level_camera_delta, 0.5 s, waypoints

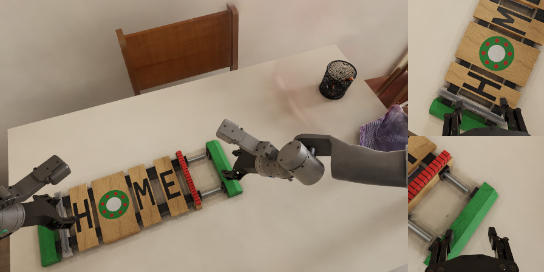R 72 757 385, -47 79 40, 50 -14 85, 55. L -321 702 235, 24 90 37, 76 6 -64, 58. Camera 811, 0 85 53, 100 0 0

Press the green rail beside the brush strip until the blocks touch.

R507499508496476489499 L476508493497512504501
